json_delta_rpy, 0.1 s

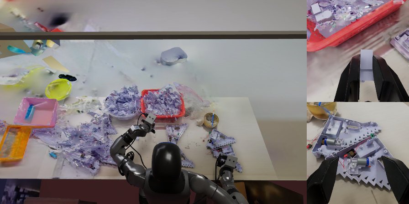R 164 -360 87, 85 -26 -46, -29 -96 1, 58. L 351 82 107, 63 -32 -71, -49 -87 -5, 14. Camera -120 45 1102, 54 3 -84, 5 -100 -1

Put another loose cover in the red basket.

{"right": {"grip": 0.73}, "left": {"position": {"x": 2.9, "y": 0.4, "z": 0.2}, "rotation": {"roll": -0.2, "pitch": -0.3, "yaw": 0.7}, "grip": 0.00}}
